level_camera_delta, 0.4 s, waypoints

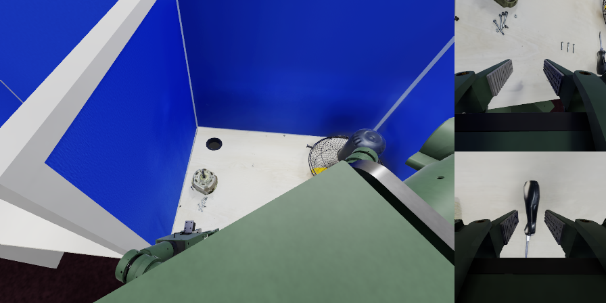R 324 771 215, -2 98 -20, -99 0 11, 48. L -60 748 193, 35 85 40, 94 -34 -9, 56. Base. Head -30 55. Camera 828, 0 82 57, 100 -1 0

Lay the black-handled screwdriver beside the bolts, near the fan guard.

R499510497500500500502 L500500500500500500501 B500500500 E500499
